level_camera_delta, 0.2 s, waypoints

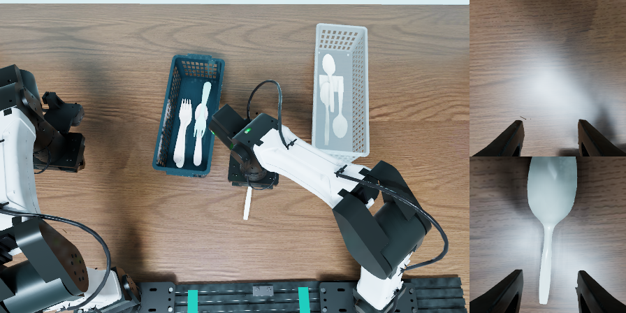R 39 854 241, 1 100 -1, 100 -1 -9, 38. L -327 752 246, 1 100 -1, 100 -1 -9, 39. Camera 909, 0 95 33, 100 0 0

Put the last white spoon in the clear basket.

R500534490499504499501 L500500500
